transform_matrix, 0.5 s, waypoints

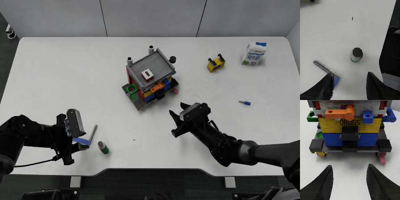R 294 -71 116, 72 54 -43, 60 -80 0, 40. L 175 223 144, 15 -45 -88, -95 -32 0, 38. Camera -14 16 840, 43 1 -90, 2 -100 0
right matrix: 0.342 0.599 0.724 0.294 0.257 -0.801 0.541 -0.071 0.904 0.001 -0.428 0.116; gripper: 0.040
left matrix: 0.279 -0.948 0.153 0.175 -0.835 -0.318 -0.449 0.223 0.474 -0.002 -0.881 0.144; gripper: 0.038

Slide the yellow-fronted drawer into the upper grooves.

right matrix: 0.344 0.598 0.724 0.294 0.255 -0.802 0.541 -0.070 0.904 -0.002 -0.428 0.115
left matrix: 0.247 -0.959 0.139 0.171 -0.830 -0.283 -0.480 0.207 0.500 0.003 -0.866 0.135; gripper: 0.037
